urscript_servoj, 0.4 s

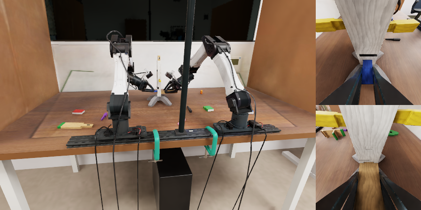R joints 14 130 91 -30 -56 -66, 435 -2 79, 0 86 -51, 100 1 1, 44. L joints -3 131 95 -50 59 84, 434 86 88, 0 -86 -50, -100 -1 1, 22. Camera -597 174 378, 93 -11 -36, -12 -99 0
servoj([0.2397, 2.2762, 1.5968, -0.5256, -0.9859, -1.1575]) # right
rq_move(144) # right
servoj([-0.0498, 2.2943, 1.6666, -0.8704, 1.0372, 1.4743]) # left
rq_move(199) # left

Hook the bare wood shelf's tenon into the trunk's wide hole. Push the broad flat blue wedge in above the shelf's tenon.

servoj([0.2850, 2.2655, 1.5898, -0.4616, -1.0607, -1.1628]) # right
rq_move(174) # right
servoj([-0.1135, 2.2787, 1.6747, -0.8545, 1.0547, 1.4484]) # left
rq_move(211) # left
